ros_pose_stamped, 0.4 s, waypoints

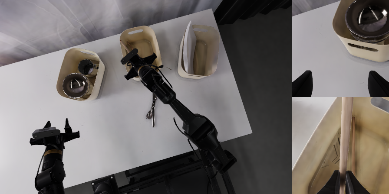R 560 -46 164, 58 12 -81, 36 -93 11, 6. L 382 332 251, 74 7 -67, -15 -95 -27, 60. Camera 338 -24 918, 7 -2 -100, -28 -96 0
right_pose: {position: {x: 0.5603, y: -0.0458, z: 0.1636}, orientation: {x: -0.931, y: -0.190, z: -0.312, w: 0.003}}
right_gripper: {position: 0.0058}
left_pose: {position: {x: 0.3820, y: 0.3315, z: 0.2511}, orientation: {x: -0.904, y: 0.126, z: -0.398, w: 0.094}}
left_gripper: {position: 0.0596}

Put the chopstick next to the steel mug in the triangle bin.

right_pose: {position: {x: 0.5789, y: -0.0528, z: 0.1377}, orientation: {x: -0.949, y: 0.062, z: -0.290, w: 0.110}}
right_gripper: {position: 0.0000}
left_pose: {position: {x: 0.3816, y: 0.3320, z: 0.2509}, orientation: {x: -0.904, y: 0.128, z: -0.397, w: 0.093}}
left_gripper: {position: 0.0597}
